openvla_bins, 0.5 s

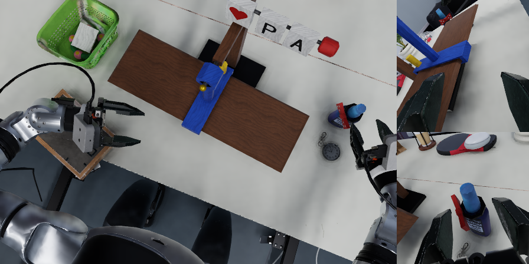R 320 -10 710, -13 -85 52, 99 -13 3, 45. L -119 -9 719, 97 13 19, -19 90 38, 54. Camera 833, 0 -19 -98

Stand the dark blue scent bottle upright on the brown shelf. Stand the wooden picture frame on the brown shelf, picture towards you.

128 128 128 128 128 128 141 98 163 136 147 136 102 170
